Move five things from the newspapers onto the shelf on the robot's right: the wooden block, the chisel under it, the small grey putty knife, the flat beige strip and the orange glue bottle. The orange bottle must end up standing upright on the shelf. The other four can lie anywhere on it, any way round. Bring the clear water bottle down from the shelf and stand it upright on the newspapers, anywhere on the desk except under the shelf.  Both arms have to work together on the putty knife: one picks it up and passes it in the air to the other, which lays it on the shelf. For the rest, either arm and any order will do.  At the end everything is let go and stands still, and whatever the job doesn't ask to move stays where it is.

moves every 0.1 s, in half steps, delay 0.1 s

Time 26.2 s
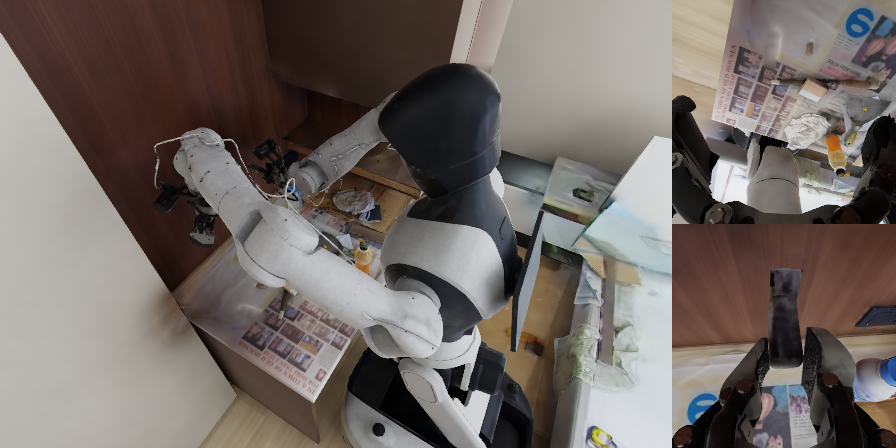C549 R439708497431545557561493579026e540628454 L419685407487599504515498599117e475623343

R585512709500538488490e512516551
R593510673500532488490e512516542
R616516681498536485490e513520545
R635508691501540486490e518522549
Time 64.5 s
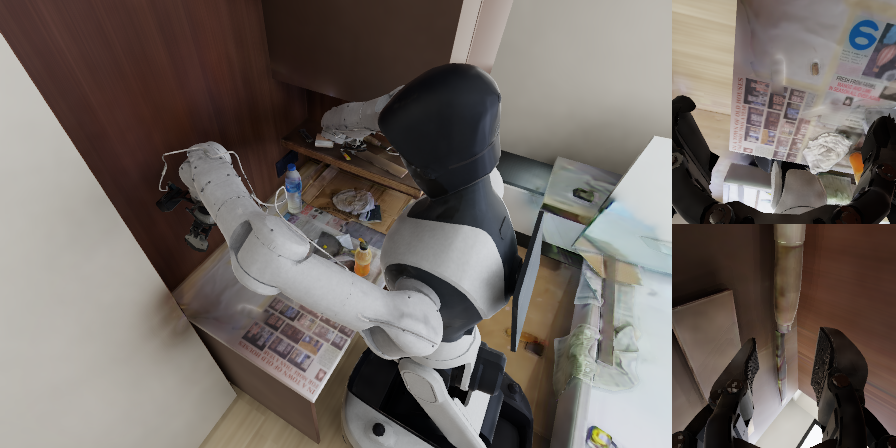C549 R530704542547563561536423552044e542624449 L413698412477597508539501592117e470631342

L518626620530578518500e452610476
L541598624540572514500e463610470
L555564611543562513500e474598469
L554536582537546509500e485576472
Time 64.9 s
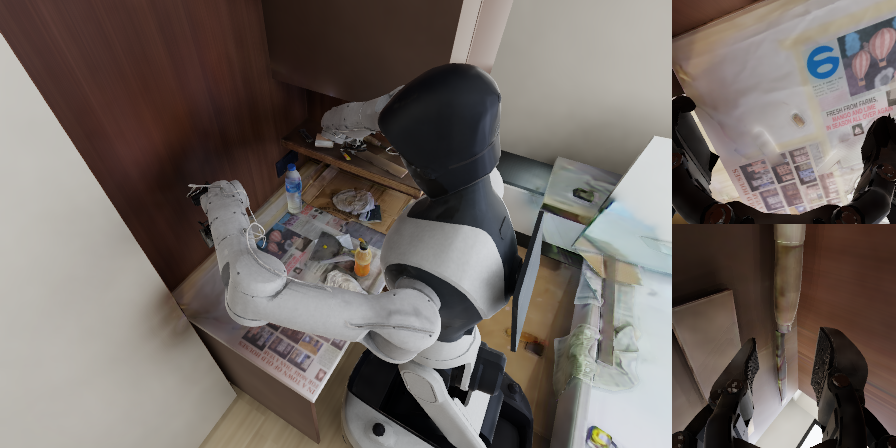C549 R530704542547563561536423552044e542624449 L414718433474589538578496562117e462649338

L538514548524526503500e492548482
L516506516509510500500e498522492
hold
hold
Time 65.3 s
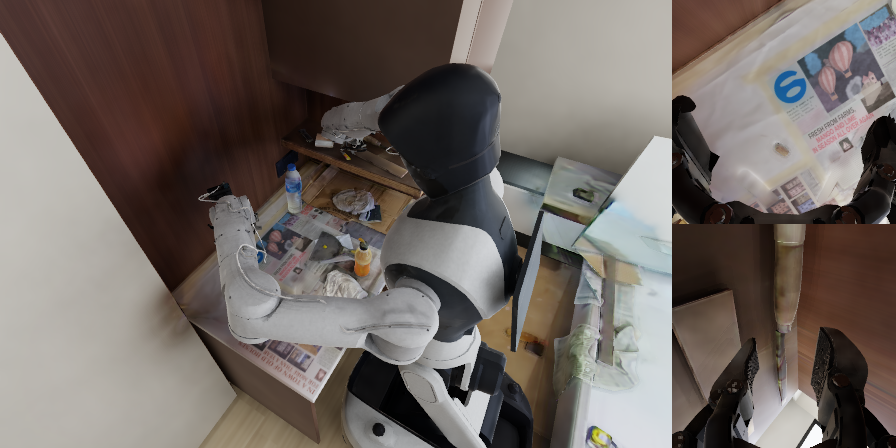C549 R530704542547563561536423552044e542624449 L421723444481579558590491542117e460660334

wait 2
L501504502503502501500e499504498
L502514508506506506500e498512496
L503530514507514512500e497524495
L515546519511522517500e499538494
